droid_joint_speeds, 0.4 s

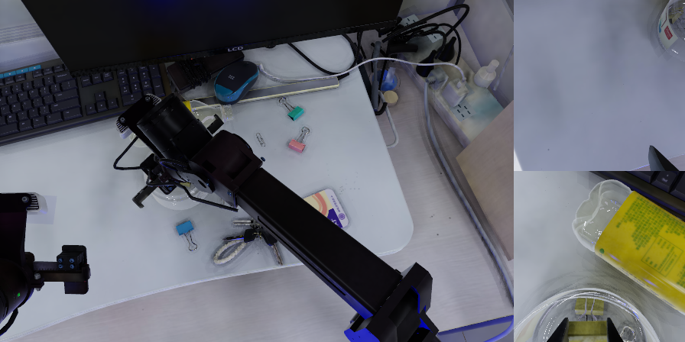R joints 36 146 147 -53 1 0, 506 65 60, 48 35 -80, 59 -81 0, 24. L joints -12 83 76 -48 0 0, 370 233 134, 55 -12 -83, -20 -98 1, 87. Camera 167 -16 764, 38 -7 -92, -20 -98 -1

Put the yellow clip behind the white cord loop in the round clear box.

[0.00, 0.06, 0.05, -0.01, 0.00, -0.01, 0.55, 0.00, 0.00, 0.00, 0.00, 0.00, 0.00, 0.00]
